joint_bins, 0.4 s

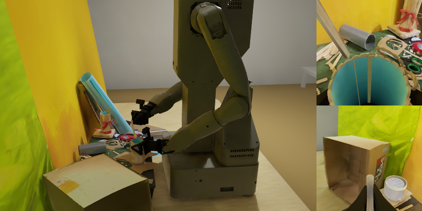R joints 14 -11 31 91 -3 20 30, 380 131 260, 47 88 5, 88 -47 0, 8. L joints -22 21 -23 -82 9 -24 12, 365 97 103, 79 -58 -22, -59 -81 1, 66. Torso joints -573. Base. Camera 417 1848 979, -9 -93 -34, -99 10 0

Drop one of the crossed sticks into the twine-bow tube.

128 128 128 122 127 135 129 8 128 128 128 128 128 128 128 74 128 128 128 128
